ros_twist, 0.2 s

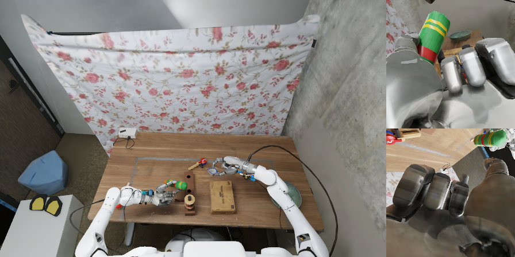R 481 -66 327, -21 74 -64, -97 -24 4, 36, tips -60 -139 235, -56 -184 235, -29 -144 135, -8 -146 131, 11 -151 124. L 443 145 231, 28 -83 48, -37 -55 -75, 34, tips -68 146 223, -72 195 225, -32 151 125, -12 153 123, 9 160 116. Camera -103 62 1332, 67 0 -75, 0 -100 0

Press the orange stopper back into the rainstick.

right_twist: {linear: {x: 0.000, y: 0.000, z: 0.000}, angular: {x: 0.00, y: 0.00, z: 0.00}}
right_gripper: {position: 0.038}
right_thumb: {thumb_x: 0.000, thumb_y: 0.000, thumb_z: 0.000}
right_index: {index_x: 0.000, index_y: 0.000, index_z: 0.000}
right_middle: {middle_x: 0.000, middle_y: 0.000, middle_z: 0.000}
right_ring: {ring_x: 0.000, ring_y: 0.000, ring_z: 0.000}
right_little: {little_x: 0.000, little_y: 0.000, little_z: 0.000}
left_twist: {linear: {x: 0.020, y: 0.012, z: -0.135}, angular: {x: 0.41, y: -0.08, z: -0.48}}
left_gripper: {position: 0.000}
left_thumb: {thumb_x: 0.000, thumb_y: 0.000, thumb_z: 0.000}
left_index: {index_x: 0.000, index_y: 0.000, index_z: 0.000}
left_middle: {middle_x: 0.000, middle_y: 0.000, middle_z: 0.000}
left_ring: {ring_x: 0.000, ring_y: 0.000, ring_z: 0.000}
left_little: {little_x: 0.000, little_y: 0.000, little_z: 0.000}
